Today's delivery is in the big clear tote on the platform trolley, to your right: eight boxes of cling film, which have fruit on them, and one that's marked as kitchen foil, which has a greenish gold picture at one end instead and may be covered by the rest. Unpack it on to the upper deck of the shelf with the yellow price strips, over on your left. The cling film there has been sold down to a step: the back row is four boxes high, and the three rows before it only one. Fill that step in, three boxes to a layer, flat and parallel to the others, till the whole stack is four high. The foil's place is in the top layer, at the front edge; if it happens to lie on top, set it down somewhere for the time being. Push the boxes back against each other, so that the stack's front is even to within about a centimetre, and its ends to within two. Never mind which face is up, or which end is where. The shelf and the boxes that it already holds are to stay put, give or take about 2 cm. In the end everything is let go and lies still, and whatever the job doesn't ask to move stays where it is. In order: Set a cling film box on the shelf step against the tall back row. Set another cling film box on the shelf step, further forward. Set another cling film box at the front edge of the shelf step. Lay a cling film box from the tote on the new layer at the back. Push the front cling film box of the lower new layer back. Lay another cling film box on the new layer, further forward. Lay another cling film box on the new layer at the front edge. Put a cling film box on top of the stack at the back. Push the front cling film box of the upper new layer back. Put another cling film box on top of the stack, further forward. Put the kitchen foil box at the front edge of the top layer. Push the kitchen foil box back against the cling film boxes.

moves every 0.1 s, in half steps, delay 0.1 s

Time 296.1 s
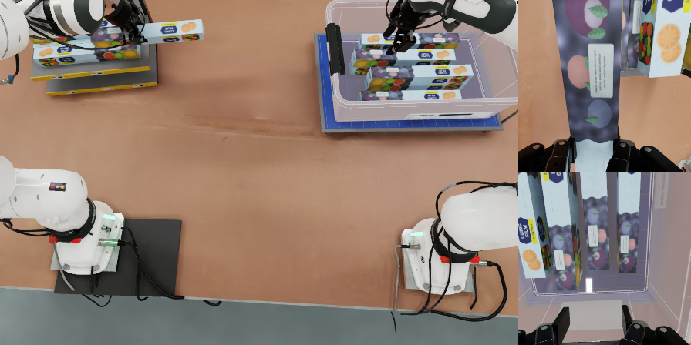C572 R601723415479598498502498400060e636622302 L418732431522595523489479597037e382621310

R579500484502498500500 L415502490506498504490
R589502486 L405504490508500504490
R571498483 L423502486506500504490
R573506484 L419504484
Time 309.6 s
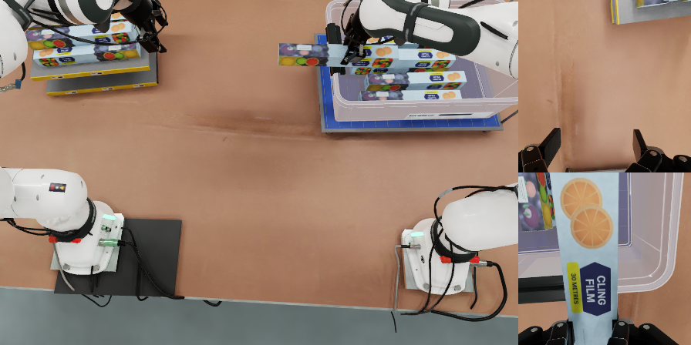C572 R565721403479598497499497400037e631622301 L444714411528596510499490600080e384620296

R407488516506502508490 L572490507492500506500
R407490518506502506490 L576492506492500504500
R399490515508502506490 L586490504490500504500
R413490516506502506490 L570492509492498504500
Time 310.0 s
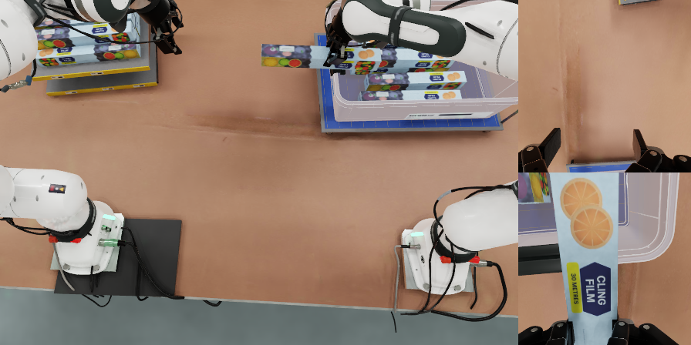C572 R554722402477597496498496400037e629623304 L453712408528596508501492600080e385620297

R409490516506500506490 L574490508492500504500
R405490519506500506490 L576490508492500504500
R395490519506502506490 L588488504490500506500
R409488520506502506490 L572490509492498506500
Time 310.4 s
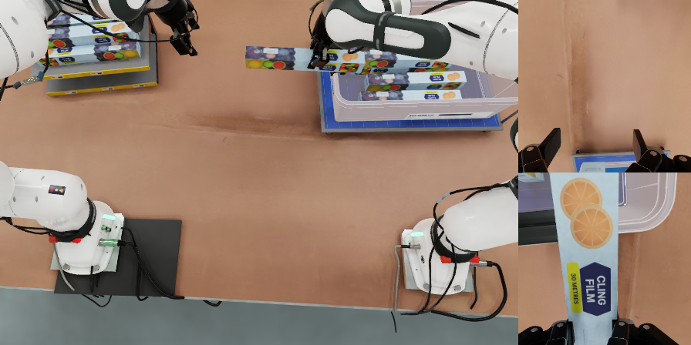C572 R542722400477597497497496400037e626624309 L466710405528596504502495600080e387620301

R407490520506500506490 L577496510492498504500
R405490523506500508490 L581502512492500504500
R397488523506500508490 L591506510492500504500
R411488522504500508490 L575506512492498504500
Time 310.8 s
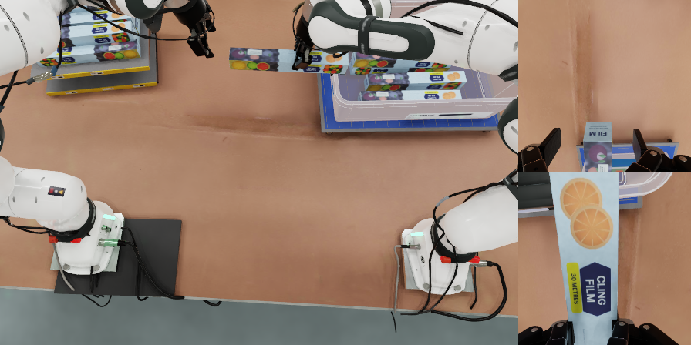C572 R531723400478597498497497400037e623627314 L477709402528596501504497600080e388621306

R415486522504500508490 L575522516494498504500
R419486524504500508490 L573536521496496504500
R423484522504500506490 L575544522498496504500
R435484519504500506490 L563538525
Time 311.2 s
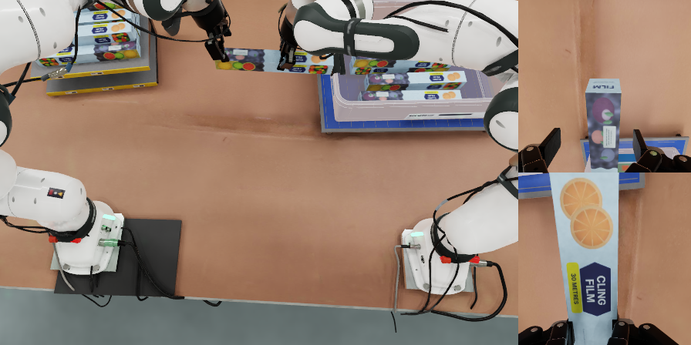C572 R522724400477597498497497400037e619630318 L486711400527596499505500600080e390622312

R443482517504500506490 L559536527
R453482516502500506490 L549532530
R461480516502500506490 L546530532500494504500
R465480516 L543528530502494504500
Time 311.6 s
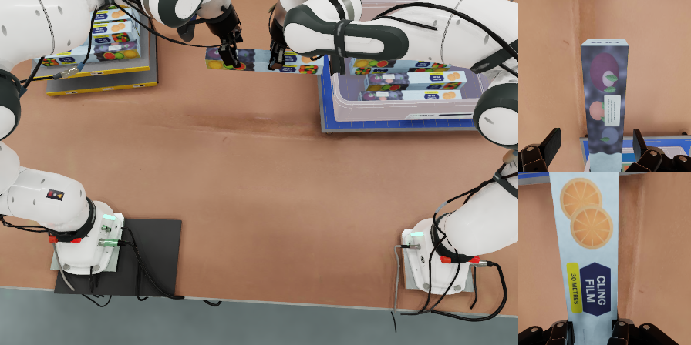C572 R515725401477597498497498400037e616632321 L494717400527596498505501600080e392624319

R467480514 L539526528502494502500
R473480511 L535522528
R477478511 L531520527
R480478511 L529520529
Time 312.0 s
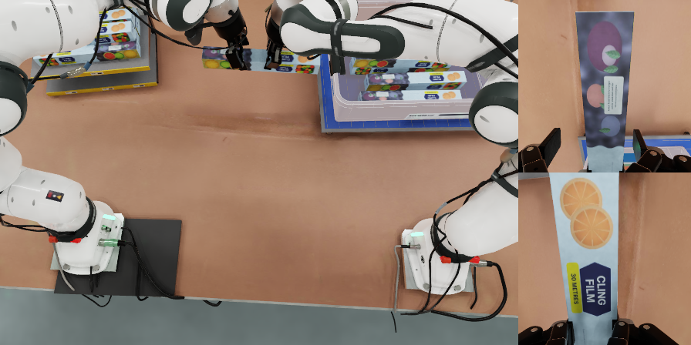C572 R513725402476597498496497400037e615633323 L497719400527596498505501600080e394625322

R482478511 L529518527502496504500
R482478511 L529518527
R482480511 L527516527
R484482509 L521512529502494502500
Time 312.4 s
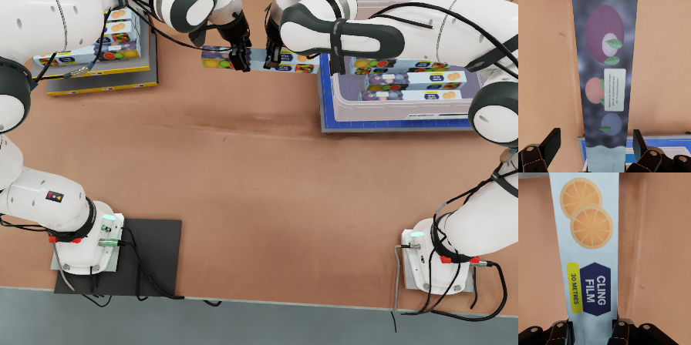C572 R513725402476597499497498400037e615634323 L499721400527596498506501600080e394626324

R486488505 L517510529502494502500
R492496500 L515508529502494502500
L513508527502494504500
L513508527502494504500
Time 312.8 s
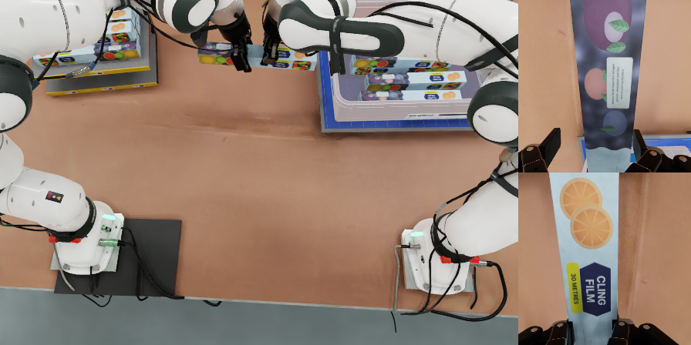C572 R510722403475597500497499400037e615634323 L500721400527596498506501600080e395626325

L513508523
L511508518
L504506510
R502498502 L498502504
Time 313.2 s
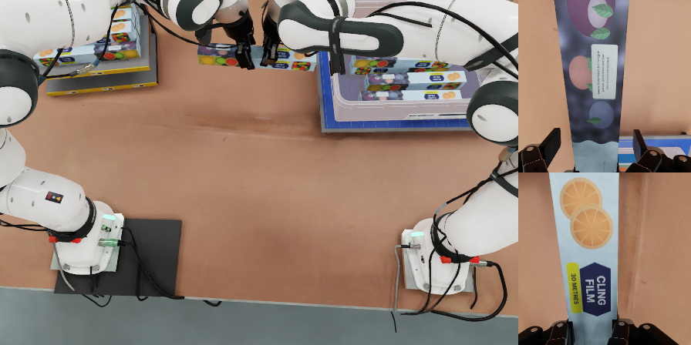C572 R510723403475597499497498400037e615634323 L502723403526597499503500600080e396628328

L496498500
L494494496
L494494494
L492496494
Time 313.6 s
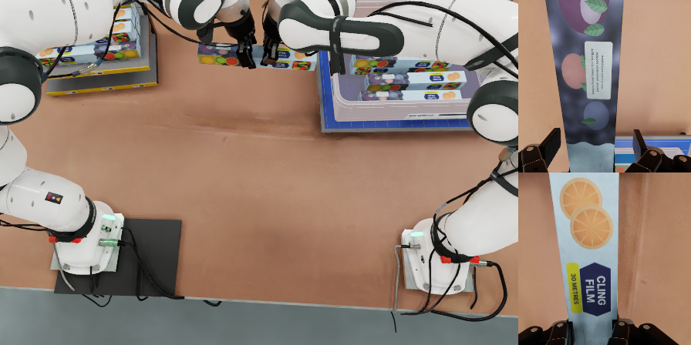C572 R510723403475597499497498400037e615634324 L503723404526597499503500600080e396629329

L492496494
L490496496
L492496496
L492496496
L494498496
L494500496
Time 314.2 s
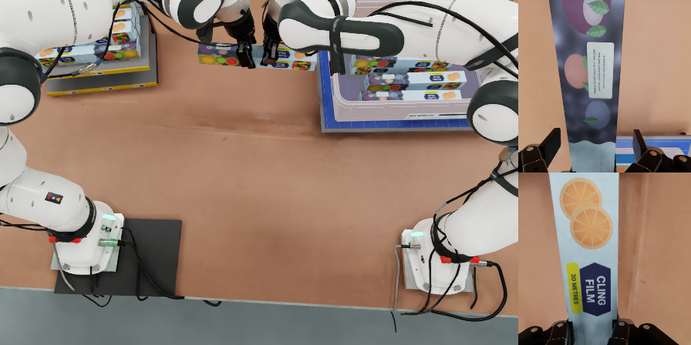C572 R510723403475597499497498400037e615634324 L503723404526597499503500600080e396628329

L496502498
L496504498
L498504498
hold
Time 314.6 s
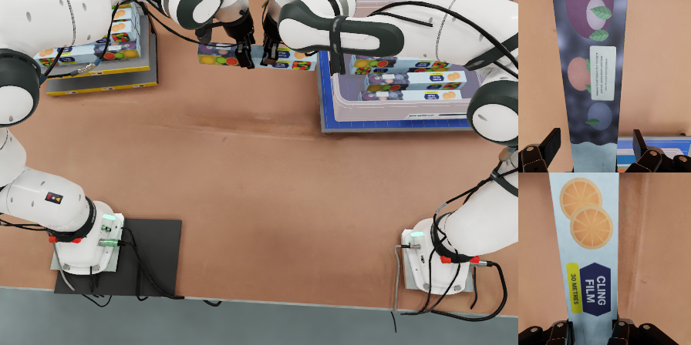C572 R510723403475597499497498400037e615634324 L502722403525597499503500600080e396628328

hold
hold
L502498502
L502498502
L502498502500500498460
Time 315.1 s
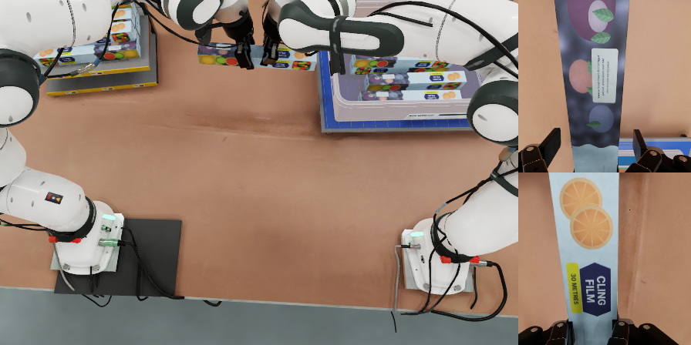C572 R510723403475597499497498400037e615634324 L502723403525597499503500600080e396628328

L502500502500500498460
L502500502500500498460
L502500500500500498460
L502500500500500498460
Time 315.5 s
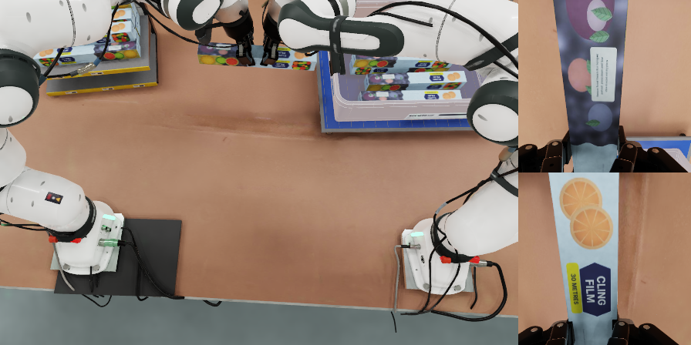C572 R510723403475597499497499400037e615634324 L502722403525597499503500600044e396628328

L502502500498500498460
L500502500498500498463
L500502500498500498463
L500502498498500498463
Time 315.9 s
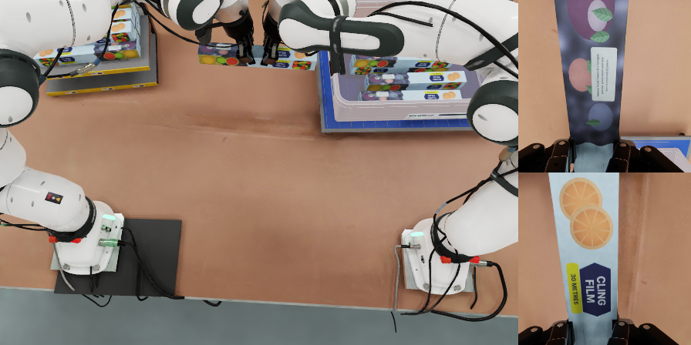C572 R511723403475597500497499400037e615634324 L502722404525597500503500600037e396628328

hold
hold
hold
hold
R500500498500500500540
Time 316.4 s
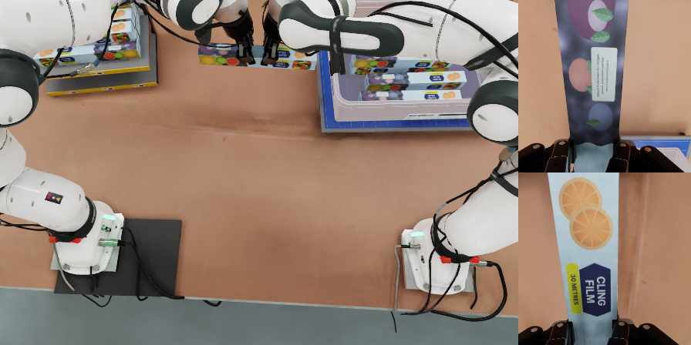C572 R511723403475597500497499400037e615634324 L502722404526597499503500600037e396628328

R500500498500500500540
R500500498500500500540
R502500498500500500532 L504498500
R502500500500500500519 L510492500
